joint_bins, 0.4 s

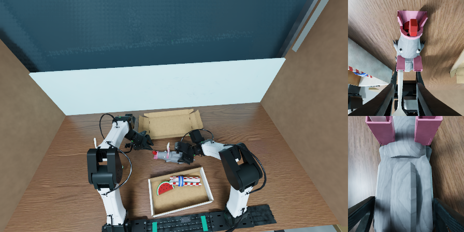R joints 19 108 56 -15 -34 -50, 337 -42 35, 14 64 -76, 97 -25 -2, 62. L joints -4 119 98 -76 40 -80, 364 122 133, -12 -62 -77, 98 -19 -1, 26. Camera -45 9 872, 65 -4 -76, -8 -100 -2

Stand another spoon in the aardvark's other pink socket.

128 128 128 128 128 128 57 124 122 142 123 73 135 73
